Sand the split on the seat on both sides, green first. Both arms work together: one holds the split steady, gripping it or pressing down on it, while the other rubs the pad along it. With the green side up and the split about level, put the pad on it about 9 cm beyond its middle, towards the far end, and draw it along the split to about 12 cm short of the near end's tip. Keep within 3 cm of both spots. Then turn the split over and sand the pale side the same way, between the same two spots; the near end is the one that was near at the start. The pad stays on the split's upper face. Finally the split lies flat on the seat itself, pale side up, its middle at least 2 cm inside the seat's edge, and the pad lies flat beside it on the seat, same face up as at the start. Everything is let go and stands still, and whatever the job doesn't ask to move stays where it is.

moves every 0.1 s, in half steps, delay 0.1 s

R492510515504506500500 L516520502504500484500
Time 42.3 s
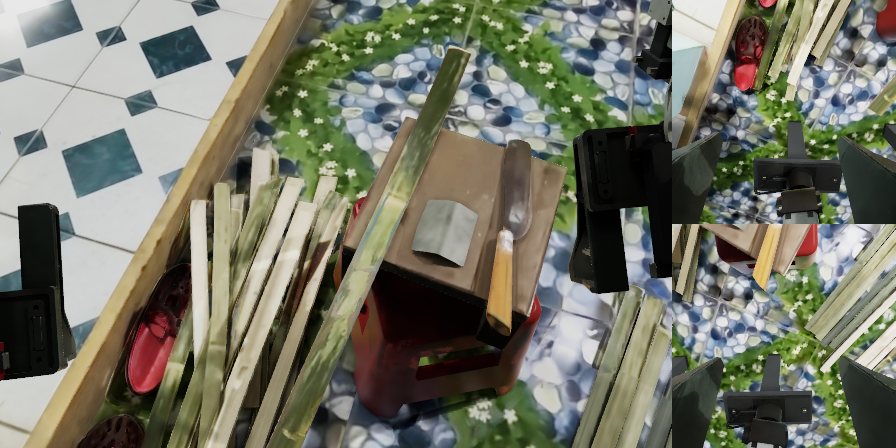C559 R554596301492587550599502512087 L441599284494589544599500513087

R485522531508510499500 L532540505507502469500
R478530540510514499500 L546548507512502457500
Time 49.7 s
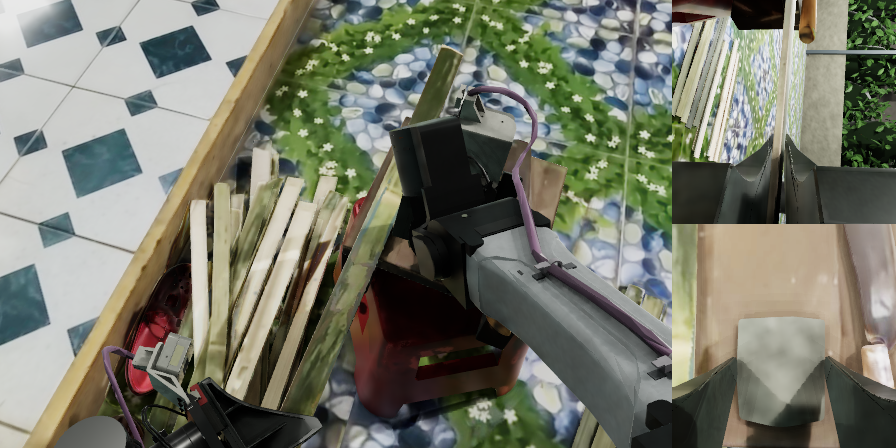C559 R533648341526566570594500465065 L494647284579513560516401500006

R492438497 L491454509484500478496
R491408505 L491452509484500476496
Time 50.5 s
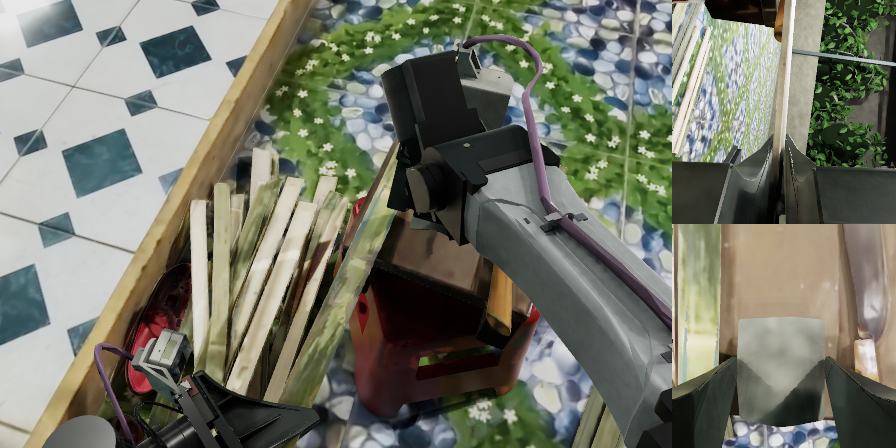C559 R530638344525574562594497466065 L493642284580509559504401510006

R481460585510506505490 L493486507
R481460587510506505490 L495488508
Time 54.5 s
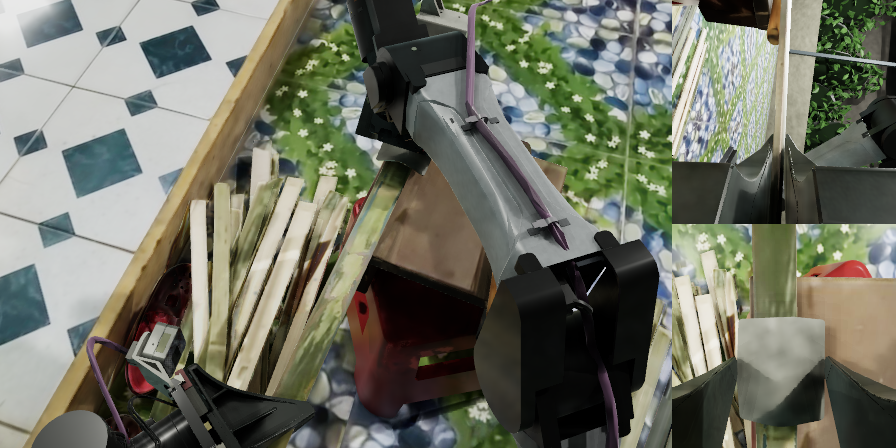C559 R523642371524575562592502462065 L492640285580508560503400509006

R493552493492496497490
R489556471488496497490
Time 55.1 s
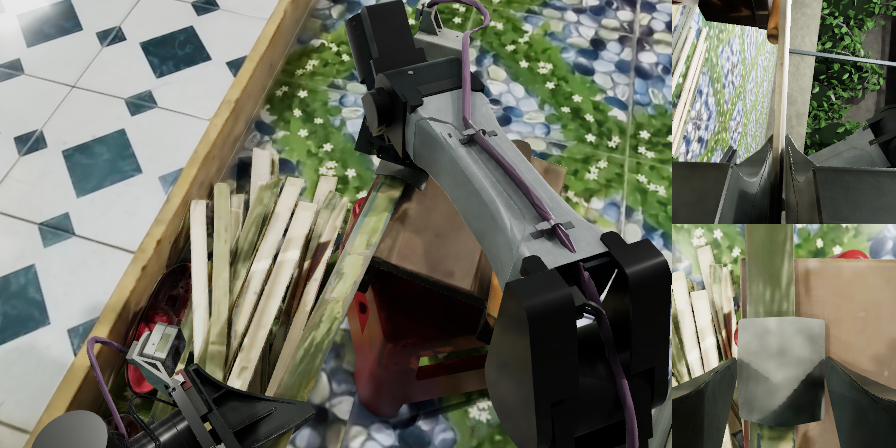C559 R522646365524576561593500462065 L493640285580508559503400509006

R462504422
R467502426
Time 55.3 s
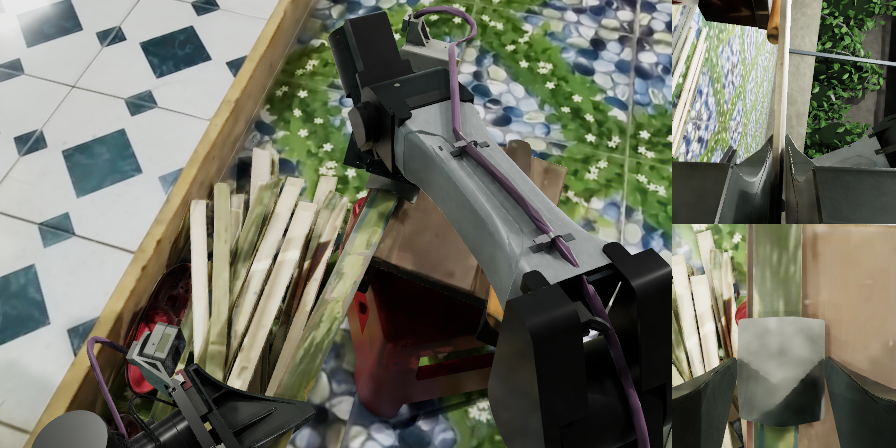C559 R519645359524576560593500463065 L493640285580508559503400509006

R464498422
R462502420
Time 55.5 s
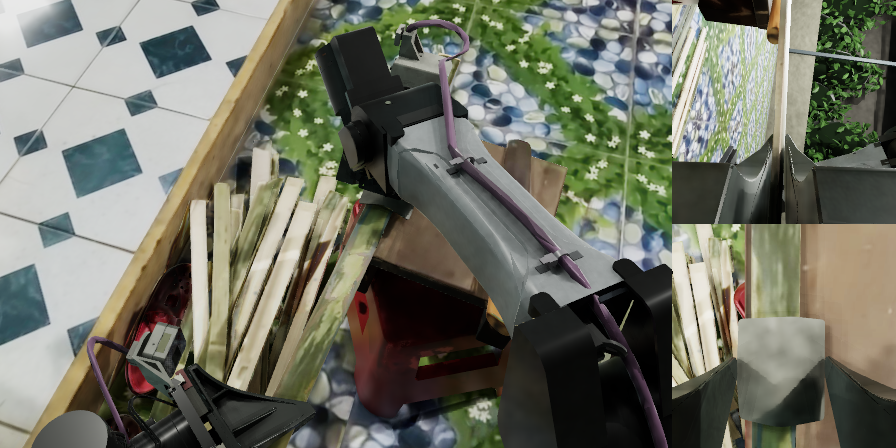C559 R516644352524577560593499464065 L493640285580508559503400509006

R464502424
R464500424
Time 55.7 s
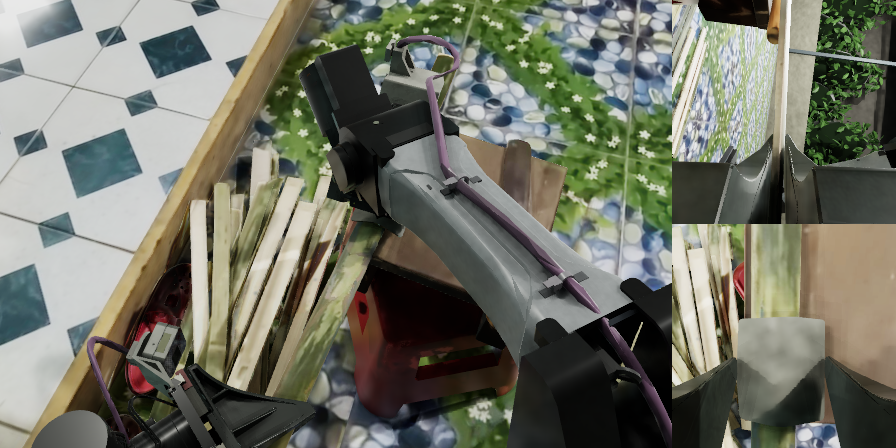C559 R514644347524577560593499464065 L493640285580508559503400509006

R466500420
R470502422
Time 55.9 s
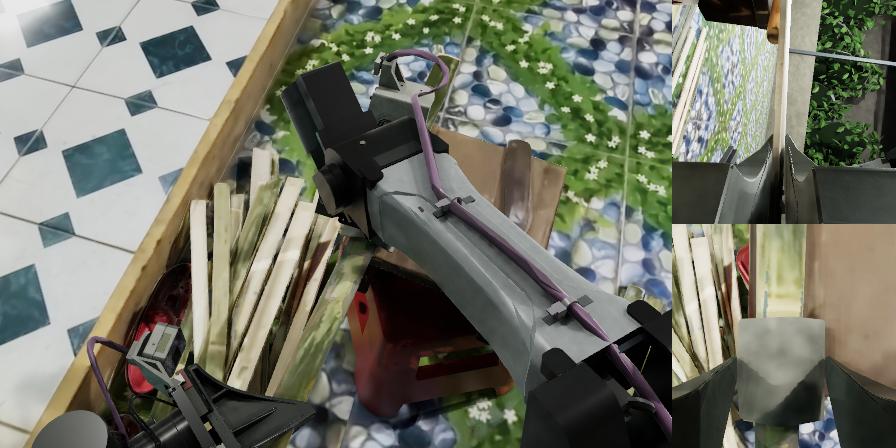C559 R511643341523576560593500464065 L493640285580508559503400509006

R470504419
R471506415
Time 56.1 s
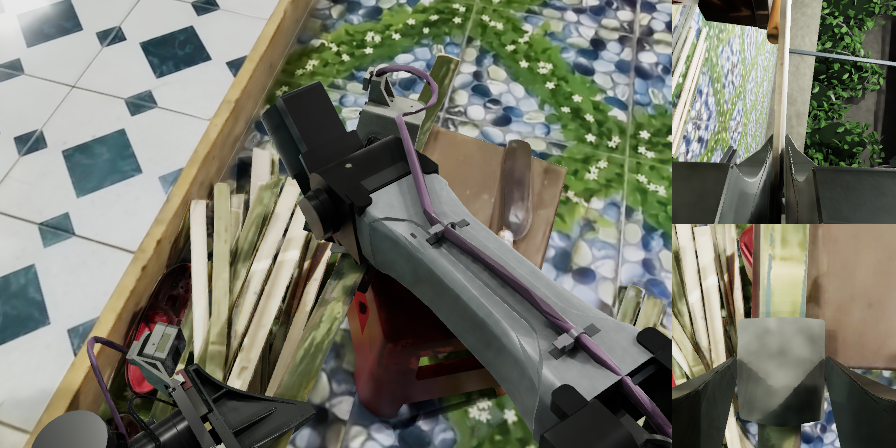C559 R508642335523576561594500465065 L493640285580508559503400509006

R474508419
R472506419
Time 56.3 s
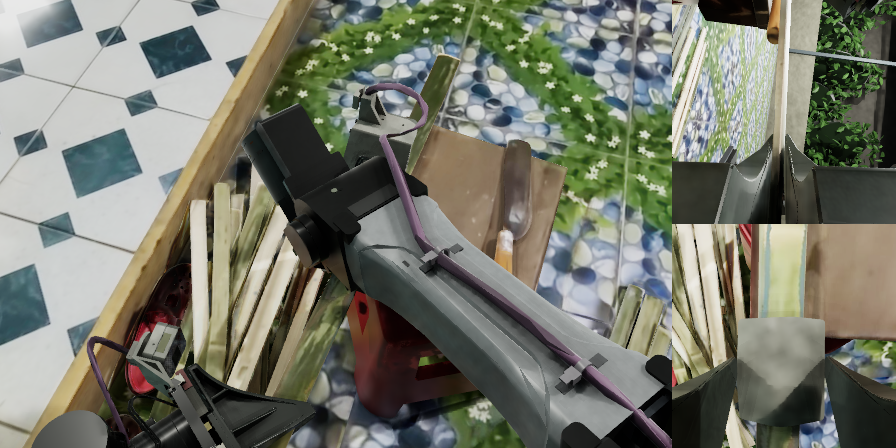C559 R505642329523576561594500465065 L493640285580508559503400509006

R472508417
R476508423
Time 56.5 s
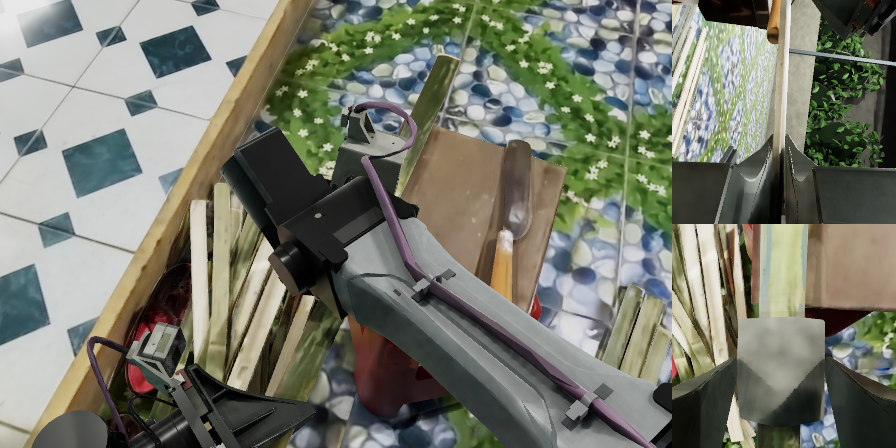C559 R503641323523576560594500465065 L493640285580508559503400509006

R476508423
R476508421502506500490
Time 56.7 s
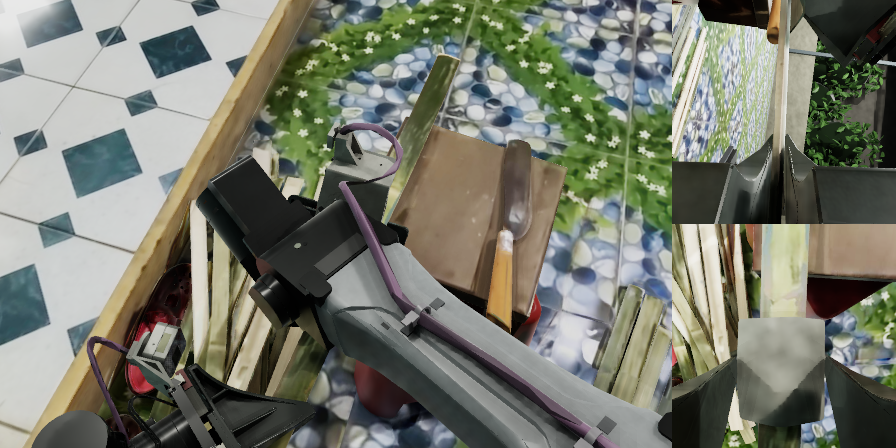C559 R500640315523576560594500465065 L493640285580508559503400509006

R481508434
R482508442
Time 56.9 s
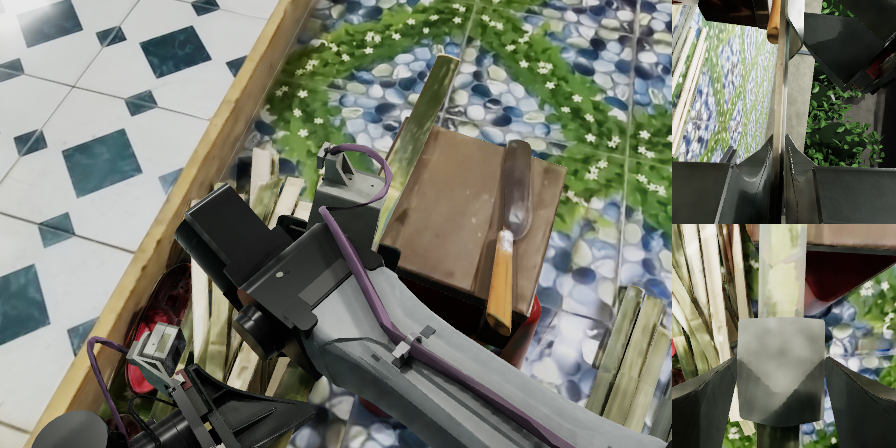C559 R497640309522576561594501465065 L493640285580508559503400509006

R488512444500506498490
R493510455
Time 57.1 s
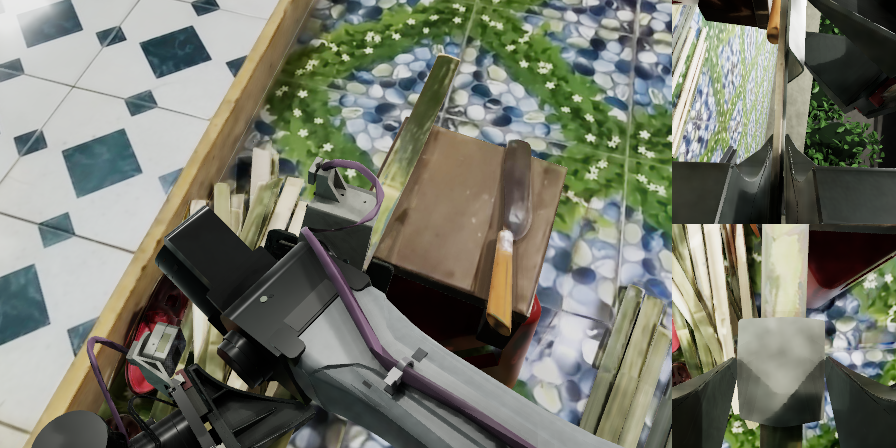C559 R495639306523576560593501464065 L493640285580508559503400509006

R495504467
R504480482 L500490500
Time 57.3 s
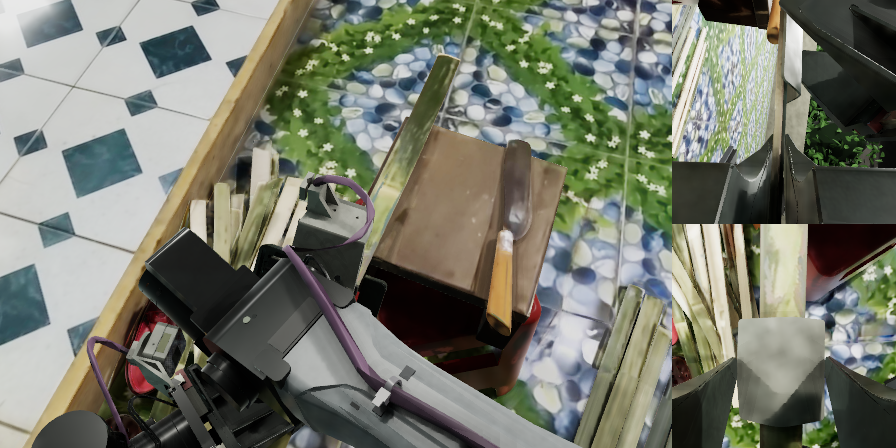C559 R495640303523577560593500463065 L493640285580508559503400509006

R503456490 L500480500
R500428504 L500478500504500502496
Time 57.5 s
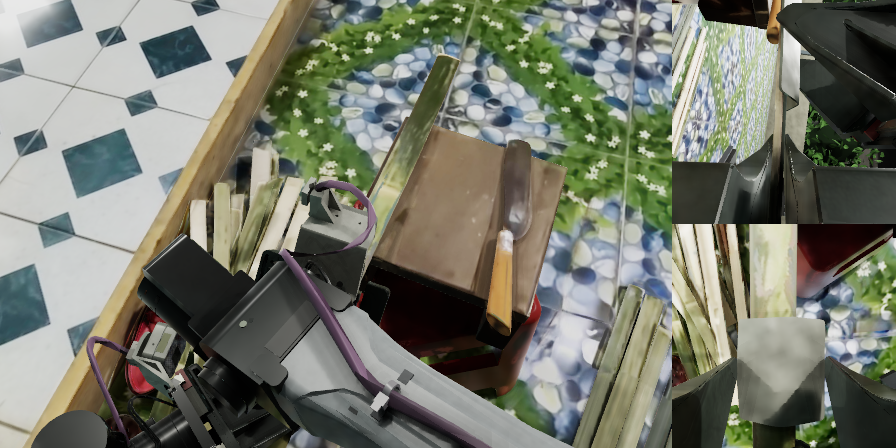C559 R496639302525577558593498463065 L493639285580508559503401510006

R498412516508502503490 L500480502511500507496
R504410519508504503490 L500484504515502510496
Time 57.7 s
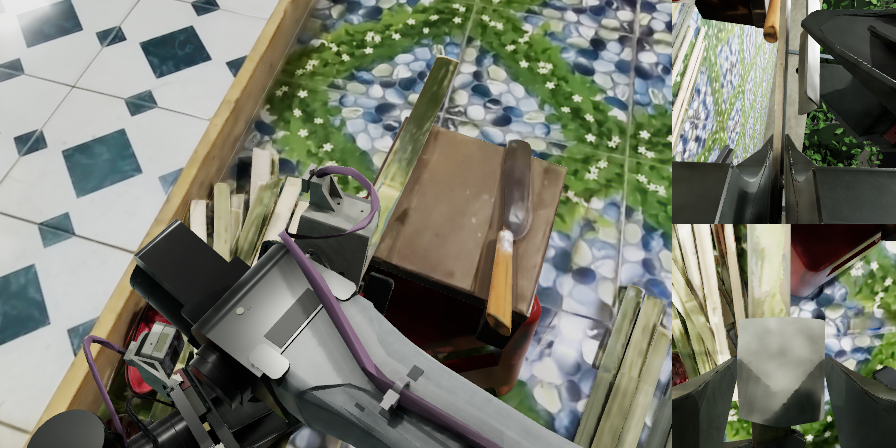C559 R496631302525577559593499463065 L493638285580509560503401511006

R520420524506502503490 L498482504522502518496
R537432530 L498480504528502525496
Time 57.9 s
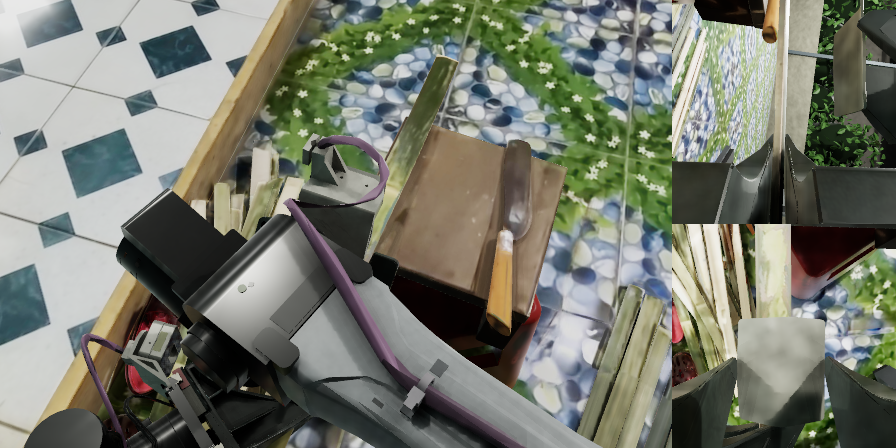C559 R496624303525577559592500462065 L492637285580509560505401510006

R547440529 L500476504535504528496
R558454526 L499476506539504532496
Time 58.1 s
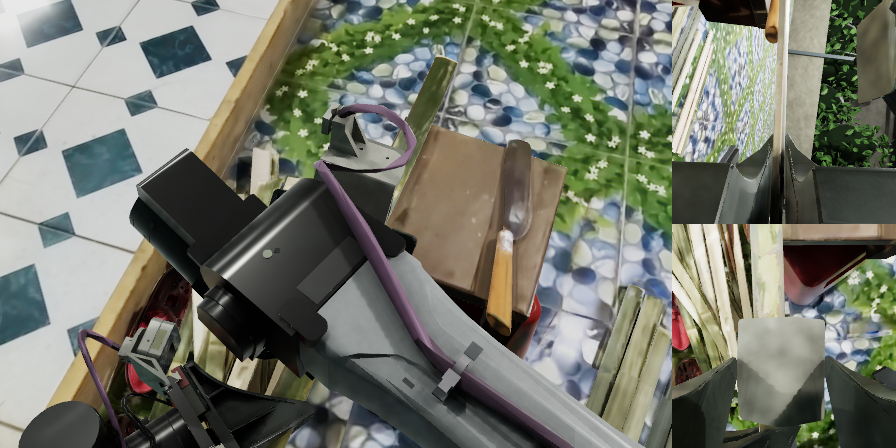C559 R501618307526576559591500459065 L492636285579512560511401505006

R566470523500494498490 L497478506536504536496
R570484519498492498490 L500478504536504538496
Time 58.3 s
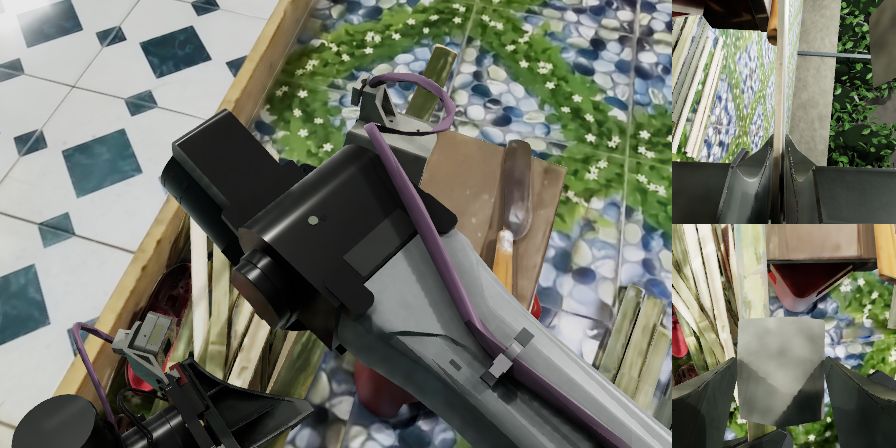C559 R505615309526575560591502458065 L492636285578514560515401503006

R570508523494492495490 L501476508540504540496
R567530531491490493490 L501478508540506542496
